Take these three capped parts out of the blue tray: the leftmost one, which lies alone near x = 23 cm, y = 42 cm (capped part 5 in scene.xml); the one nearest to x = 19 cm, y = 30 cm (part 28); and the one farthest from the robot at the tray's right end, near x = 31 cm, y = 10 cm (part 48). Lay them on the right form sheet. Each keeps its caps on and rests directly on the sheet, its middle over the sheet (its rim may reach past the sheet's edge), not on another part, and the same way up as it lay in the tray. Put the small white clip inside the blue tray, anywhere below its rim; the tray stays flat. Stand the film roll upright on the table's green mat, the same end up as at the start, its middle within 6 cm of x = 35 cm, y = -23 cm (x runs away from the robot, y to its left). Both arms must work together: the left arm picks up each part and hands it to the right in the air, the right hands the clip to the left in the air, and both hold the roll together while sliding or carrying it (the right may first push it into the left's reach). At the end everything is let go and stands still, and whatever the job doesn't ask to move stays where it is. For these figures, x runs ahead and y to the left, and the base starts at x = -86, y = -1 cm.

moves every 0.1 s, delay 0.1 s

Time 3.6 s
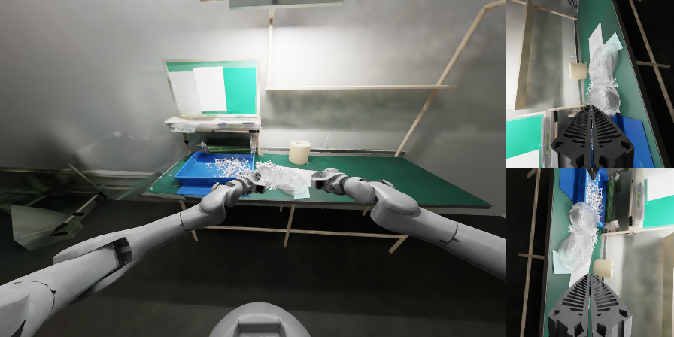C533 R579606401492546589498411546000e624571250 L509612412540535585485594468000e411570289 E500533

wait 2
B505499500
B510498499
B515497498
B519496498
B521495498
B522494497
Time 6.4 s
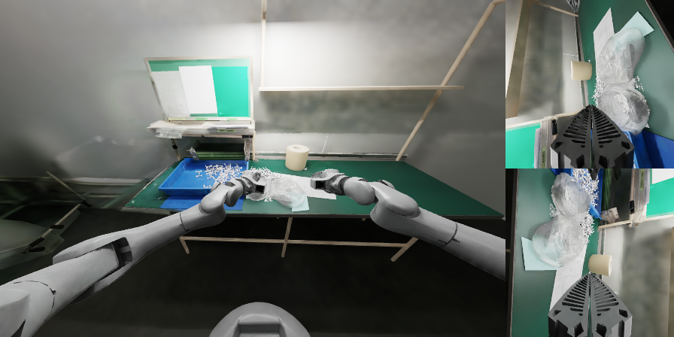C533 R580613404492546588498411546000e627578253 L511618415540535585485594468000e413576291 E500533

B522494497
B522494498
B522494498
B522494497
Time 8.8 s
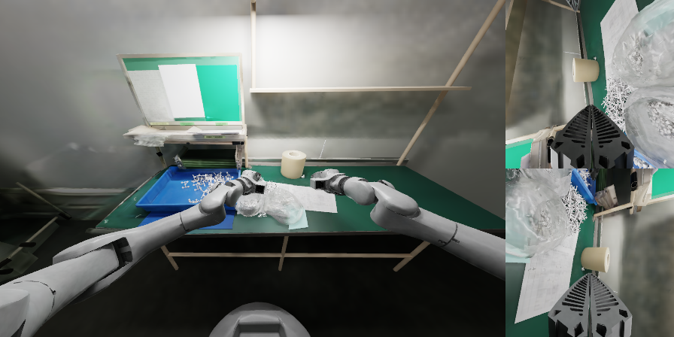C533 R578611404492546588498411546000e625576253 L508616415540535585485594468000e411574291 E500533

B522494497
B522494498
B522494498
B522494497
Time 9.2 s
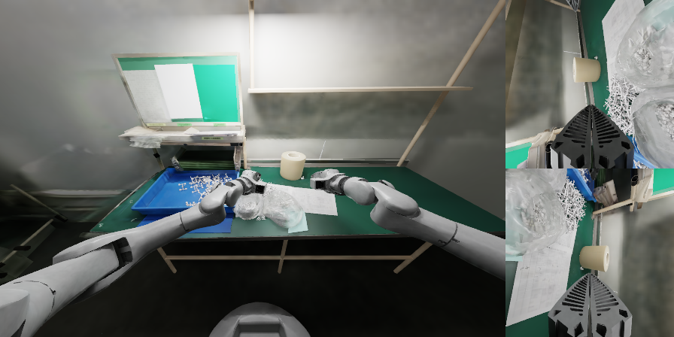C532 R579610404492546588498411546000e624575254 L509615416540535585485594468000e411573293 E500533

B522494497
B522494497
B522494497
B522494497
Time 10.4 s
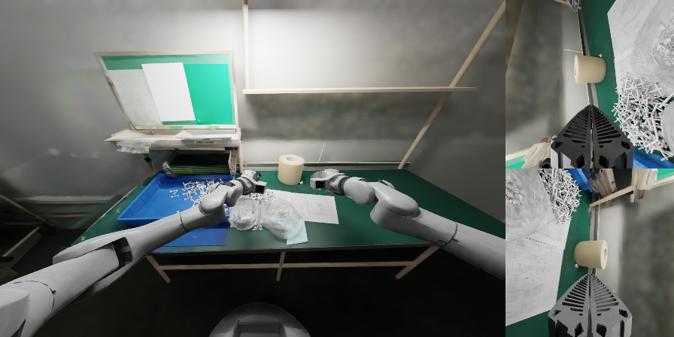C532 R579607400492546588498411546000e625573249 L510613411540535585485594468000e412571287 E500533

B522494497
B522494497
B522494497
B522494497
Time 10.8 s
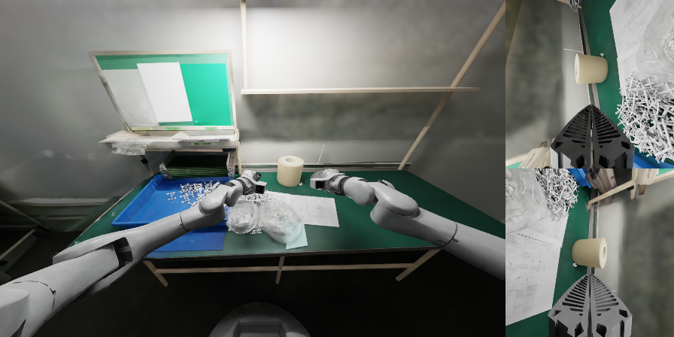C533 R581613404493546588498411546000e625578253 L511618416541535584485594468000e412576293 E500533

B522494498
B522494498
B522494497
B522494497
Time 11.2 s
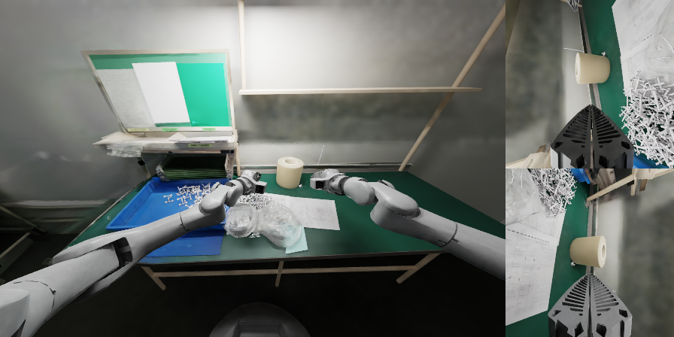C532 R578612403492546588498411546000e623577252 L509617415540535585485594468000e410575292 E500533

B522494497
B522494497
B522494497
B523494497
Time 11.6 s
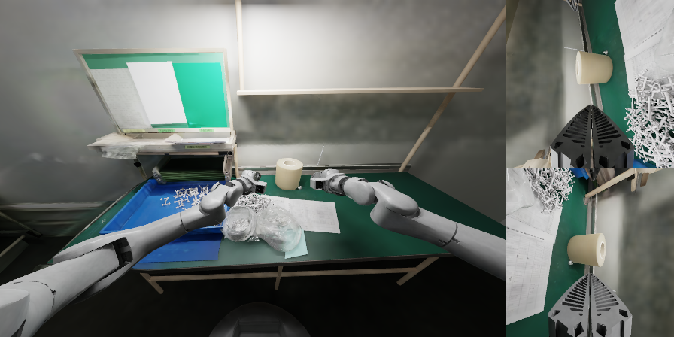C533 R579611405492546588498411546000e625577255 L509617416540535585485594468000e411575293 E500533

B523494498
B523494497
B522494497
B522494497
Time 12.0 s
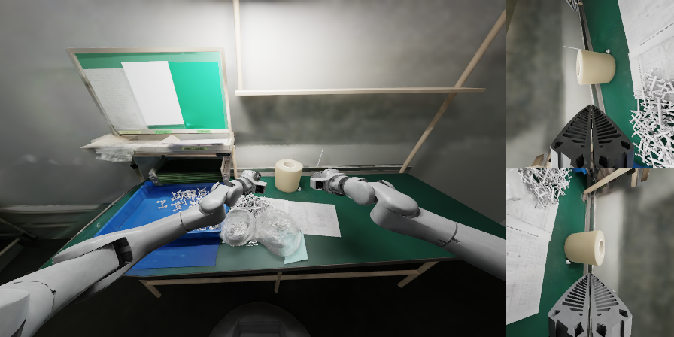C532 R578611403492546588498411546000e623576252 L509617415540535585485594468000e410575292 E500533

B522494497
B522494497
B522494498
B522494498
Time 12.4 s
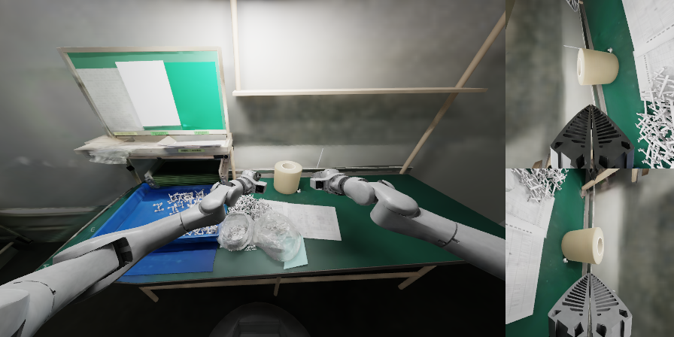C532 R577611403493546588498411546000e622576252 L508616415541535584485594468000e409574292 E500533

B522494497
B522494497
B522494497
B522494497
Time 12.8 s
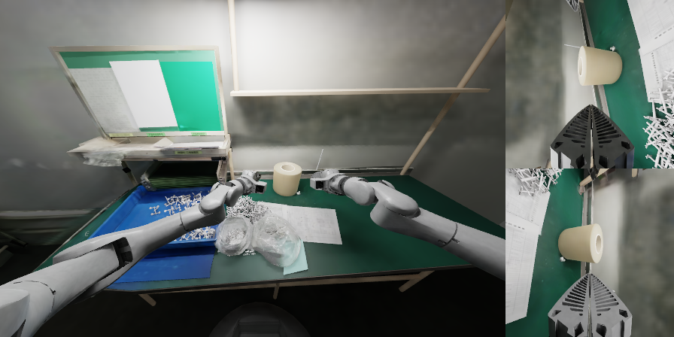C533 R579612404492546588498411546000e625578254 L509618415540535585485594468000e411576292 E500533

B522494497
B522494497
B522494497
B522494497
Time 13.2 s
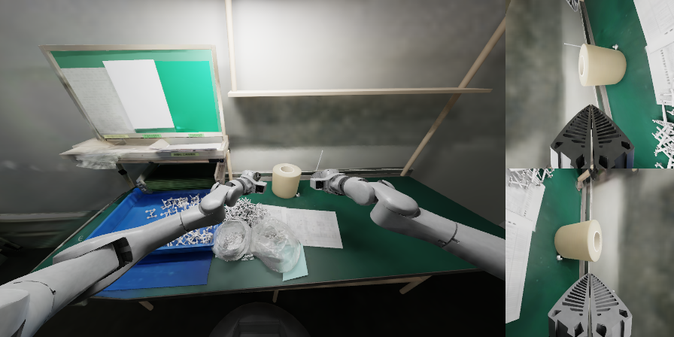C532 R578609405492546588498411546000e624575255 L508615416540535585485594468000e411573293 E500533

B522494497
B522494498
B522494497
B517495498
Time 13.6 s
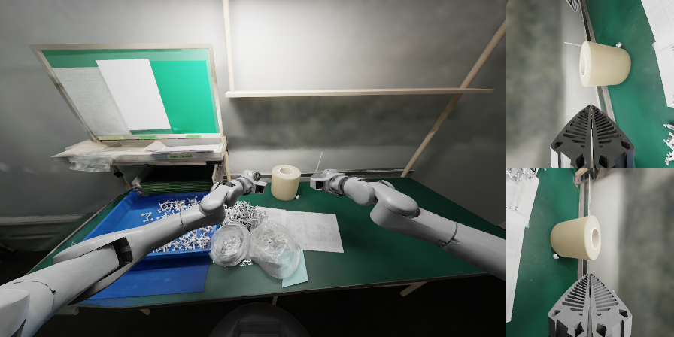C532 R579609404492546588498411546000e624574253 L509614416540535585485594468000e411572292 E500533

B513496499
B508497499
B505498499
hold
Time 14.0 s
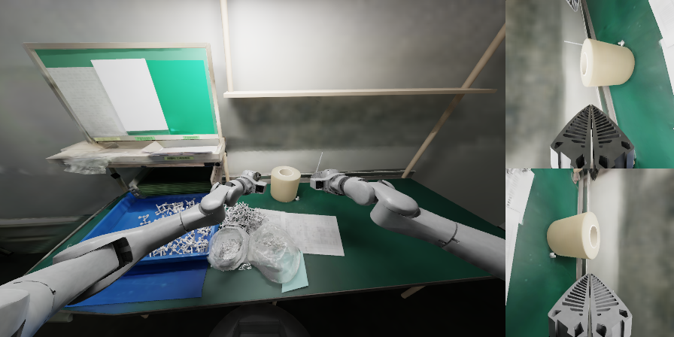C532 R575611406490546588497411546000e623577256 L505617416538535585486594468000e409575291 E500533

hold
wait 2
R502503505e497504503
R506512517500502501500e490512510
R505523531501503501500e481521519
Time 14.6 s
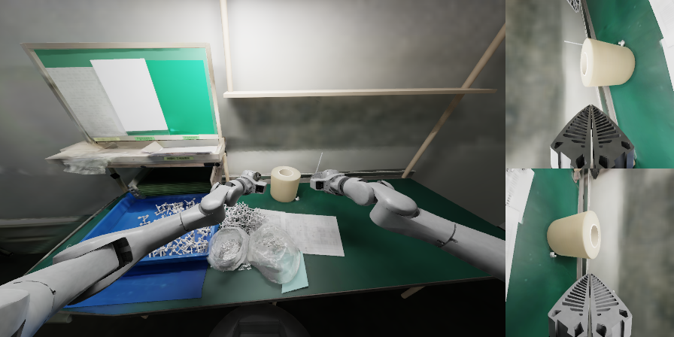C532 R576615408491547588497412547000e621579258 L505617416538535585486594468000e409575291 E500533

R498526542e473525527
R487524545502499501500e470523532
R479519540502498500500e472517530
R482508528e480510522
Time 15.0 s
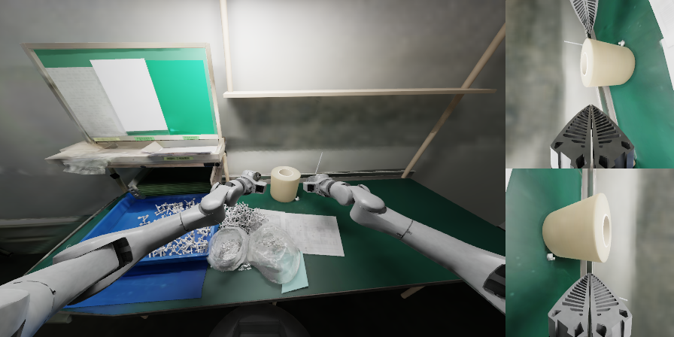C532 R573628420491548588497412548000e613586265 L505617416538535585486594468000e409575291 E500533

R491497515e491504512
R498493507
R499495503
R500496503
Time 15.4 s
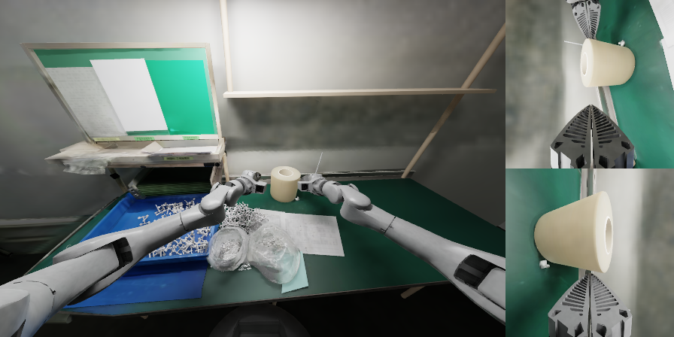C532 R569630425491547588497412547000e609589270 L505617416538535585486594468000e409575291 E500533

R500496502
R500497501
R500498501
R500498501
hold
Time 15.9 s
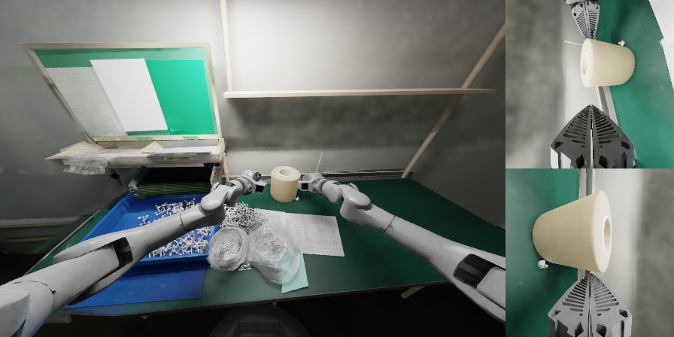C532 R569629425491546588497411546000e609589270 L505617416538535585486594468000e410575291 E500533

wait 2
L502502503e503500502
L506507511e510502507
L514512520e520504512
L521516526e529504517
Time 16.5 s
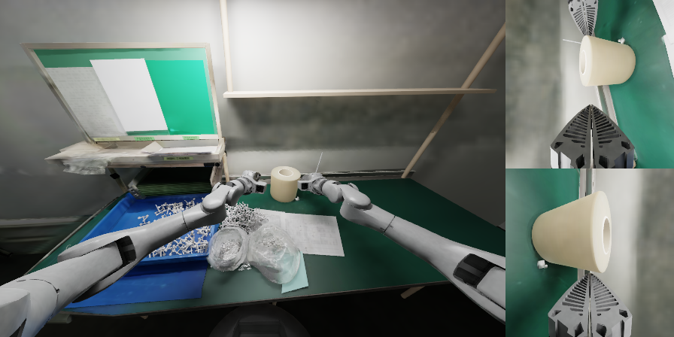C532 R569629425491546588497411546000e609589270 L505619419538535586485594468000e412575292 E500533

L527518528e535503519
L529517527e538502519
L529515522e536500517
L525511516e530499513
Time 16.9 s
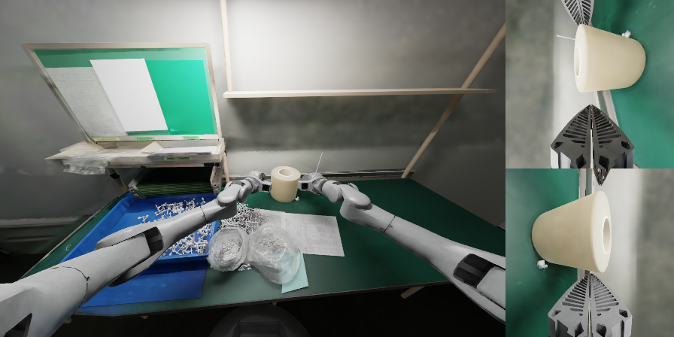C532 R569629425491546588497411546000e609589270 L514628431538536586485593468000e424576299 E500533

L518505510e520498509
L510500504e510499504
L505498501
L503498500
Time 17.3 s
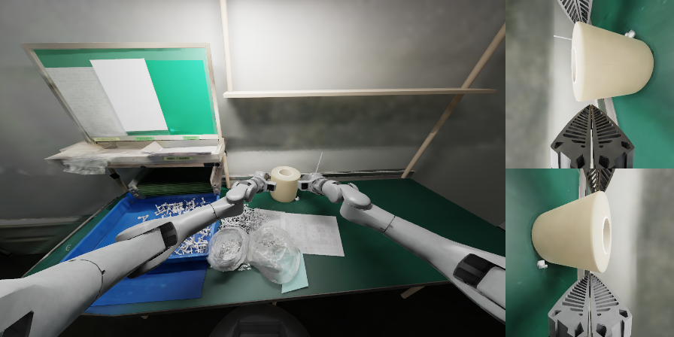C532 R569629425491546588497411546000e609589270 L518630433538535585485593468000e430576302 E500533

L502499500
L502499500
L502499500
L501499500
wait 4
R497500501500499500506 L504500500500500500506
R494500502 L507500500
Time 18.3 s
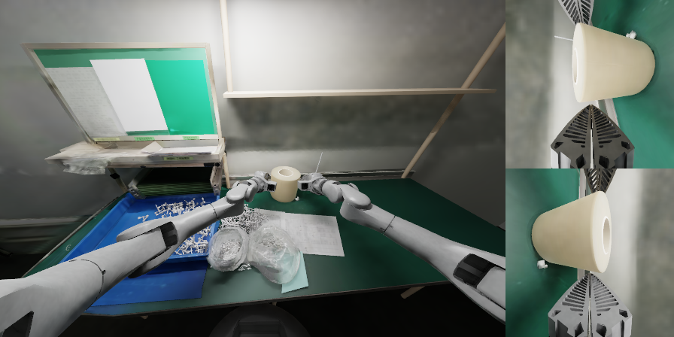C532 R569629425491546588497411546000e608589270 L519630433538535585486594468000e430576302 E500533

R492500502 L509499499
R491501501 L509499497
R492500499 L508498497
R490498499 L507497497
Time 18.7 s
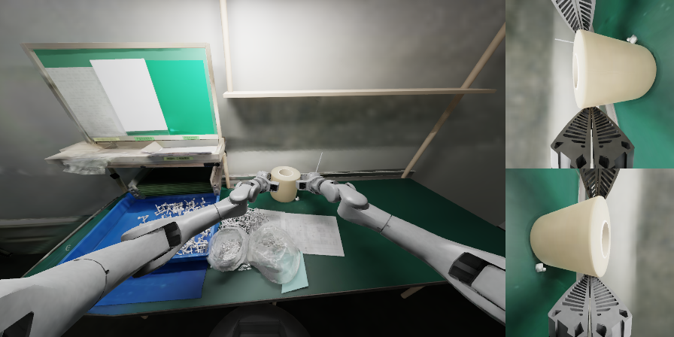C532 R567629426491546589497411545000e607589271 L522629433538535586486594468000e432576303 E500533

R488496499 L509494496
R486494499 L511491495
R485492499 L513488495
R484490499 L514486495
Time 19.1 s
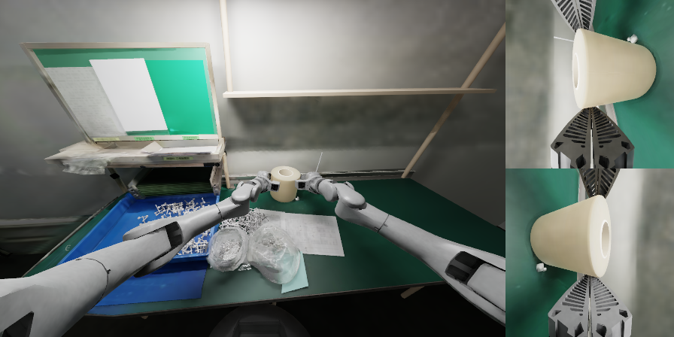C532 R567628425493547588497412547000e607589272 L522629432536536586486593467000e433576303 E500533

R484487499 L514484495
R484484500 L515481496
R485482501501497501500 L516479496502503499500
R486481502502497501500 L516479496502503499500
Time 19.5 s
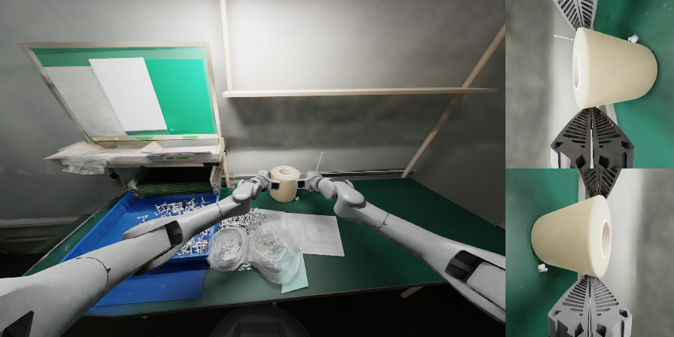C532 R566627424493548587497412548000e607589272 L521628432535538586486593465000e433576303 E500533

R485482502502497501500 L515480495502503499500
R484483502502497501500 L515481495502503499500
R482484501502497501500 L513484494502503499500
R480486501502497501500 L511485494502503499500
